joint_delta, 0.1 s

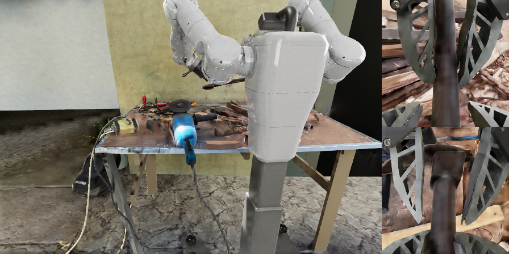R joints -134 93 110 -74 119 -6 60, 462 81 249, -8 61 -79, 99 13 0, 20. L joints 130 65 -97 -84 -112 -15 -65, 458 115 241, 0 -77 -64, -99 -10 11, 37. Camera -701 355 402, 94 -7 -33, -8 -100 0

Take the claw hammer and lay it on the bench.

R500504502506501507503480 L500500500500500500500501
